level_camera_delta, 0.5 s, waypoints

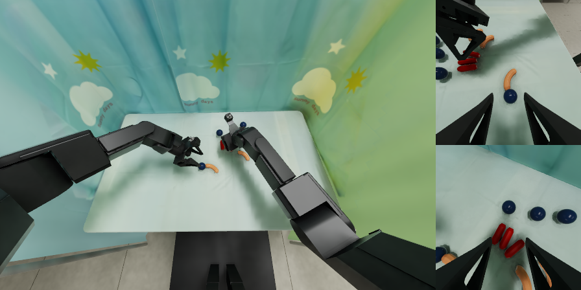R 50 570 360, -32 82 47, 85 3 53, 58. L -78 554 253, 70 70 -11, -11 -5 -99, 52. Base. Camera 629, 0 87 50, 100 0 0

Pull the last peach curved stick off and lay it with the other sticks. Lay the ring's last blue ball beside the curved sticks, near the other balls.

R457498387502478499481 L479514500495489487502
